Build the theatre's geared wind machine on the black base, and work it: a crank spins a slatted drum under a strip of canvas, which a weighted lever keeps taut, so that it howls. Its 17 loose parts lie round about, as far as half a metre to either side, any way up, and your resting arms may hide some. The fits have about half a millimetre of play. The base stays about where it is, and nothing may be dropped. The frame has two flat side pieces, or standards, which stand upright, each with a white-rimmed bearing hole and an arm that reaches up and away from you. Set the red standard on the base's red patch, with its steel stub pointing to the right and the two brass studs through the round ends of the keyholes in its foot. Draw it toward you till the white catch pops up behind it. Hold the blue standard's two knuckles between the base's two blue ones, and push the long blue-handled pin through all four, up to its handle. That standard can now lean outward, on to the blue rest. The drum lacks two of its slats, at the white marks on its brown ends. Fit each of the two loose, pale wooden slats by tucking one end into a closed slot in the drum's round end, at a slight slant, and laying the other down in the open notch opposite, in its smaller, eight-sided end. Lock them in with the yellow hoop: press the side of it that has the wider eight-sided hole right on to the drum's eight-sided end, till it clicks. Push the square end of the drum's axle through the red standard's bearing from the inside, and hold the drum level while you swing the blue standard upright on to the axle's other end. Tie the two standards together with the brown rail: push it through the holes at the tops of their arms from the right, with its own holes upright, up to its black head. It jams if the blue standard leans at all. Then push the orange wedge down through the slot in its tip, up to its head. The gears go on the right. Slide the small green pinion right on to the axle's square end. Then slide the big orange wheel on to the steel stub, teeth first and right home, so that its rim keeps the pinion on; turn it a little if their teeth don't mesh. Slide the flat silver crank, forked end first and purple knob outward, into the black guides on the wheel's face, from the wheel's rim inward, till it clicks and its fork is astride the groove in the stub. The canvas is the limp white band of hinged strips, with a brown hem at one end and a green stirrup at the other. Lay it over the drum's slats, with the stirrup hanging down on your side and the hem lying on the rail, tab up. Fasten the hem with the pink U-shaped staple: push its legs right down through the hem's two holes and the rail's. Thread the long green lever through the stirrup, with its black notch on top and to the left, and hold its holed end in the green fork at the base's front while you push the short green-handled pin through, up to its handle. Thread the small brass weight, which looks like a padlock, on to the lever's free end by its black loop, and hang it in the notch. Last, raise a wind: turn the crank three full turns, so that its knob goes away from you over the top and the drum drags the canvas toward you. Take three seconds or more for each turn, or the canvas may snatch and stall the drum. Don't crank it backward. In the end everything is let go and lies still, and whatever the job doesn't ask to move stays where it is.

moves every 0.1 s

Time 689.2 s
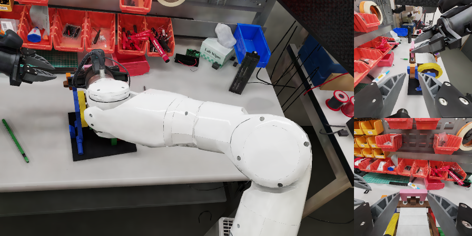C552 R470661405474549583595500530055e555593311 L445663397583550524530497405026e400615302

R501506499
R501508499
R501510498
R501512498
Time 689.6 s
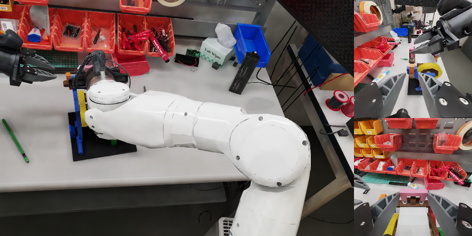C552 R471662405474549583595500530055e555594312 L445663397583550524530497405026e400615302

R500510498
R500506498
R500504499
R500504499
